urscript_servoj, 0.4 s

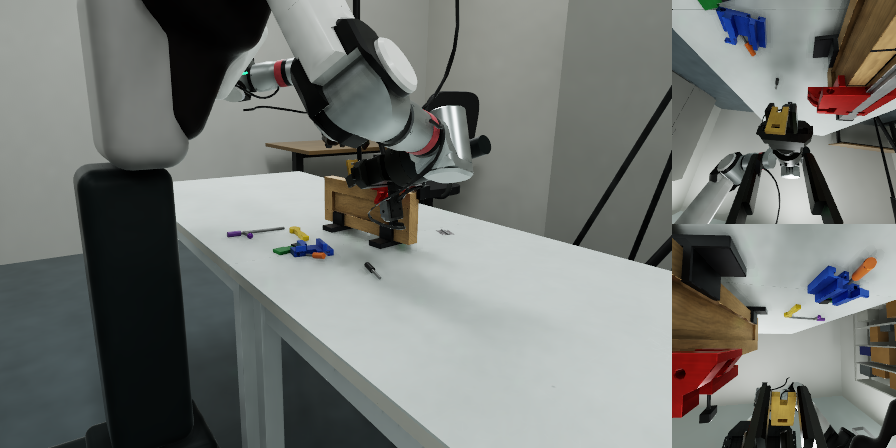R joints -30 -36 20 -82 -109 71 -7, 275 -45 161, -11 86 -50, -99 -13 0, 27. L joints -53 48 -36 -106 89 66 -51, 292 -2 237, -12 -57 -82, 99 -1 -14, 40. Camera -296 -916 328, 49 83 -25, 86 -51 0
servoj([-0.5211, -0.6310, 0.3441, -1.4238, -1.8959, 1.2444, -0.1184]) # right
rq_move(115) # right
servoj([-0.9318, 0.8309, -0.6348, -1.8563, 1.5528, 1.1469, -0.8816]) # left
rq_move(51) # left

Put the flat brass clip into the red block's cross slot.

servoj([-0.4664, -0.5793, 0.3097, -1.3891, -1.9558, 1.2023, -0.0826]) # right
rq_move(172) # right
rq_move(50) # left
